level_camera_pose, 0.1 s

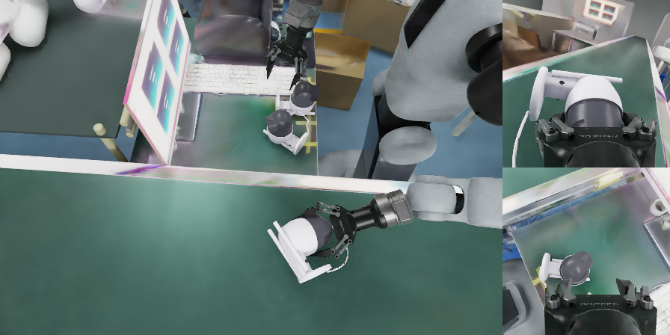R 80 720 644, -22 95 -20, -86 -9 51, 71. L 115 754 202, -92 34 -20, -30 -28 91, 86. Camera 947, 0 89 46, 100 0 0
R520680411478595480414491551071 L529688301408534480470472591086

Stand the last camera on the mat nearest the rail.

R520680411478595480414491551070 L529689302407533483475479595070
